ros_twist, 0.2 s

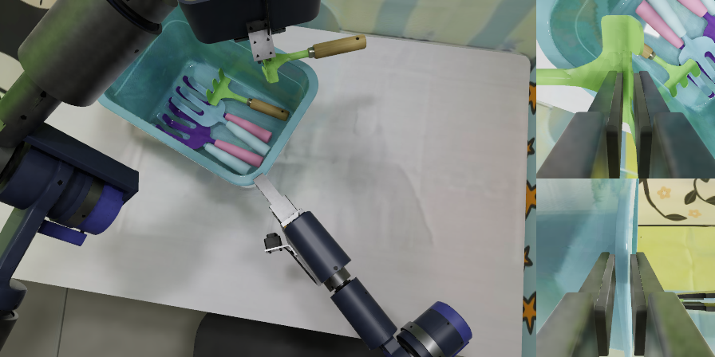R 427 95 178, 77 64 -9, 7 5 100, 8. L 607 101 248, 1 -4 -100, -24 97 -4, 5. Camera 304 56 780, 21 5 -98, 5 -100 -4

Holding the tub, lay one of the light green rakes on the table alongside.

right_twist: {linear: {x: 0.000, y: 0.000, z: 0.000}, angular: {x: 0.00, y: 0.00, z: 0.00}}
right_gripper: {position: 0.000}
left_twist: {linear: {x: -0.043, y: -0.157, z: 0.001}, angular: {x: -0.07, y: 0.00, z: 1.07}}
left_gripper: {position: 0.000}
